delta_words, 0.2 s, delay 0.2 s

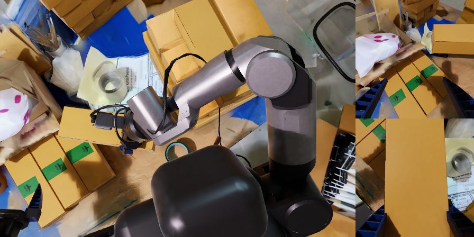R -159 896 146, -41 91 5, 12 0 99, 85. L -427 825 -23, 3 58 81, 100 0 -4, 102. Camera 1145, 0 98 20, 100 0 0

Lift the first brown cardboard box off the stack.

R left 2 down 2 near 2 ccw 1 tipleft 1 close 13
